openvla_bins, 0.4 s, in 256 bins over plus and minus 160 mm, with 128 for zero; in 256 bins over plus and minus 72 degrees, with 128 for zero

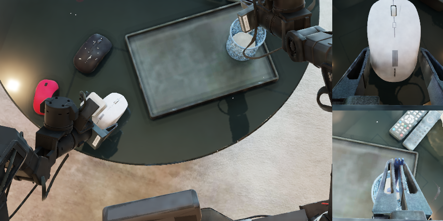R 183 -246 967, -36 -49 80, 88 -46 12, 6. L -155 18 1049, 46 -30 84, 75 64 -17, 60. Camera 1081, 0 -23 -97

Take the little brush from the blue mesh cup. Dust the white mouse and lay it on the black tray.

98 137 94 124 123 124 0 134 119 108 129 134 121 47
